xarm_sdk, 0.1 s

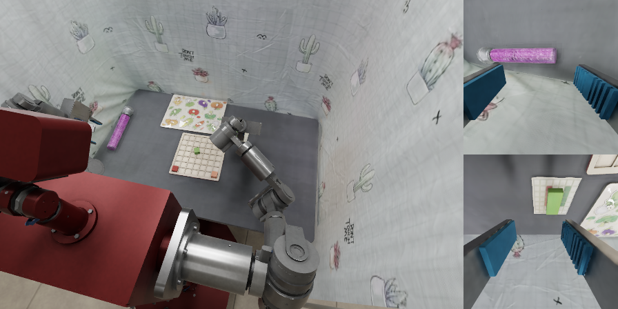R 558 -186 118, 58 -1 -81, 0 100 -1, 49. L 374 395 150, 33 1 -94, -94 -3 -33, 74. Camera -36 -268 910, 49 11 -86, 22 -97 0
right.set_servo_cartesian([557.7, -185.9, 117.6, -179.6, 35.4, -179.9])
right.set_gripper_position(561)
left.set_servo_cartesian([374.0, 394.7, 149.9, -160.7, 0.0, -88.5])
left.set_gripper_position(850)

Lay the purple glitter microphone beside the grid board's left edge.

right.set_gripper_position(558)
left.set_gripper_position(819)
